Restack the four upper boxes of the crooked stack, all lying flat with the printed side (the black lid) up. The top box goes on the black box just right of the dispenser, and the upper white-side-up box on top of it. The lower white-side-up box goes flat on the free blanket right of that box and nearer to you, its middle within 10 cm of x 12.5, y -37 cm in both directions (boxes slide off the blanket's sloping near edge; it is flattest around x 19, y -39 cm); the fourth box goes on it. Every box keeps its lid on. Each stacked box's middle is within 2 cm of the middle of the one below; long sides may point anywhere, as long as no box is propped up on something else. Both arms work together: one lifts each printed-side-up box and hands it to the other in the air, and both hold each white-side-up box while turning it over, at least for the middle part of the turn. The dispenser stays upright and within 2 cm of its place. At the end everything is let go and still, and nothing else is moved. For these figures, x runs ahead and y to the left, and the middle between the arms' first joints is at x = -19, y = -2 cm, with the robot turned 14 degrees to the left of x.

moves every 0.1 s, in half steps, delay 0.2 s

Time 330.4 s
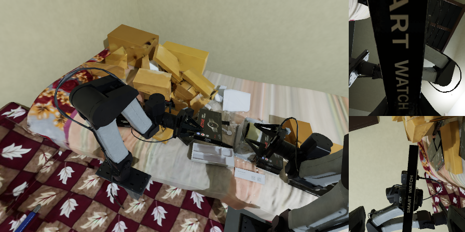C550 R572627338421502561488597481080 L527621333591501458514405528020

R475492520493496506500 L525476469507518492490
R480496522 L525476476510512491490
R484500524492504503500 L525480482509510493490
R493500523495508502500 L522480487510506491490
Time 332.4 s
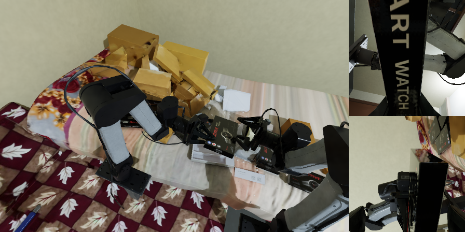C550 R558625342413501549487596476080 L535620323585501447518405526020

R509498516500510500500 L509478495511506489490
R509498516500510500500 L509478493511506489490
R509500516498510499500 L509478495511506489490
R509500516498510499500 L507482494508504490490
R507498514500510500500 L507484494507504492490
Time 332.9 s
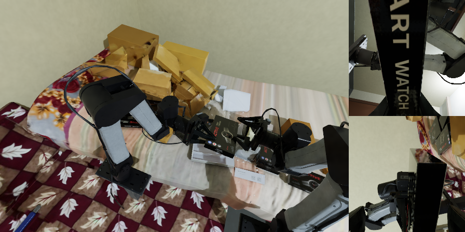C550 R559625342413501550487596477080 L535620323584501446517405525019

R508498512502508501500 L507486494507504494490
R506498511500508500500 L506486496507504494490
R506504511496508500500 L506486496507504494490
R506502511496508500500 L506484496507504492490
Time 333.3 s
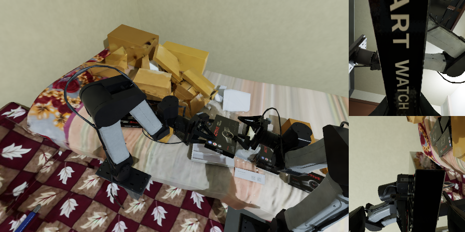C550 R559625343414500551488597478080 L535619323584501446517405525019

R506498511500508500500 L506484496507504492490
R505496509501506498500 L506484496507504494490
R505496509500506500500 L506484496507504494490
R505496509503506499500 L506484496507504492490
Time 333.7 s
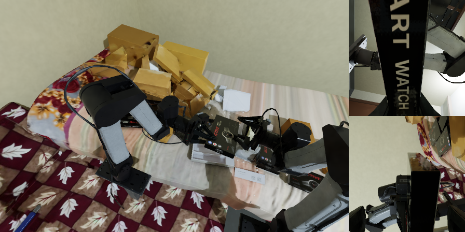C550 R559625343414501551487596476080 L535619323584501446517405525019

R505494509503506499500 L506482496508504490490
R505496509501506498500 L506482496507504492490
R505496509500506500500 L506484496507504494490
R505496509503506499500 L506484496507504494490
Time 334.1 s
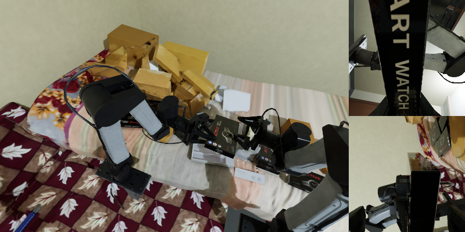C550 R559625343414501551487596476080 L535619323584501446517405525019

R505494509503506499500 L504484495507504492490
R505496509503506499500 L504482495507504492490
R505496509501506498500 L504482495507504492490
R498502510500506500500 L504482495507504492490
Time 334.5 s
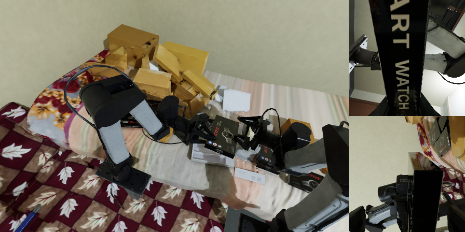C550 R559625343414501551487596476080 L535620323584501446517405525019

R491508511498506499500 L504482495507504492490
R485514511498506499460 L504482495507504492490
R484520513496508500460 L504482495507504492490
R490518513497508501460 L504484495507504492490
R497512514497510501460 L501488496505504493490
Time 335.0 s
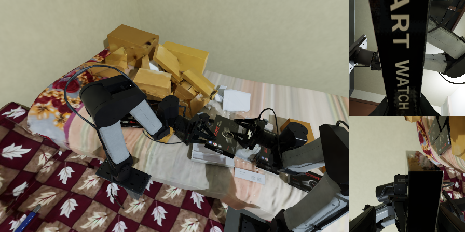C550 R556626343413501550487596476050 L535619323584501446517405525019

R504508510496510500471 L501490498504502495490
R504506510496510500481 L501492498
R504508510496510500481 L501492498
R503510508496510500481 L501492498
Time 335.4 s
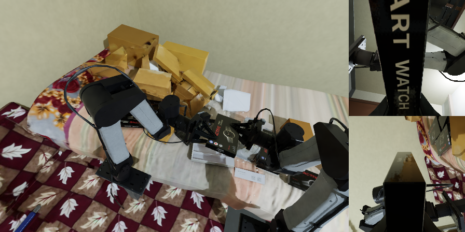C550 R555627344413501550487596477020 L536618323584500446516404523020

R504510506496508500490 L499492497503502497540
R505512504496508500490 L498494499503502497540
R516506493498508499490 L485496500501502498536
R525498480501506498490 L470504499497502503509
R544500470501508498490 L464508509494498504500
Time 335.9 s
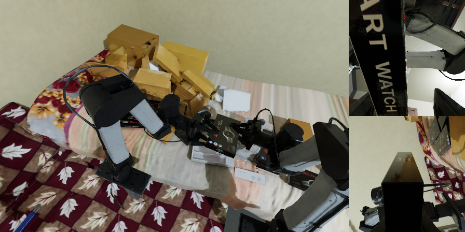C550 R555627344413501550487596476019 L536617323584500446513403521060

R560498464501510498490 L458512518493496508500
R574500467501520498490 L467518539489484511500
R579504469500526496490 L476516553488476508500
R563504478500522496490 L484520545488478508500
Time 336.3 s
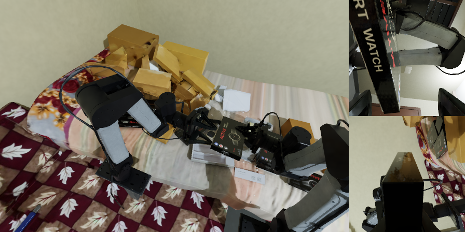C550 R562629341416501554486596475019 L533615326585499447510402518066

R565506483503528493490 L487522553485472509500
R571512485504534491490 L488524566485466509500
R564514487501534492490 L490524563485468509500
R570514487499536491490 L489526558485470509500
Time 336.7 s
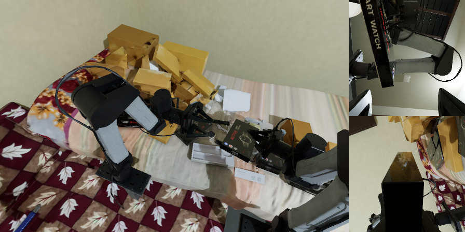C550 R573631339424504565483595475019 L532614333590498456506402518066

R578516484498540488490 L489524554486472507500
R576514483500540489490 L490524552486474507500
R576514477502540486490 L493524538486480507500
R578518471497540486490 L495526528486486507500
